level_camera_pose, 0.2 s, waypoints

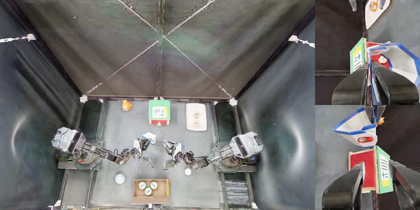R 59 1079 261, -74 27 61, 1 -91 41, 30. L -30 1084 282, 76 28 58, -2 91 -41, 1. Camera 1258, 1 90 43, 100 -1 0
R515770315426527561501409541030 L492771320576528558498591459001

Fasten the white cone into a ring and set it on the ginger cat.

R515770318428527564502409542030 L493771318578528556497591459000
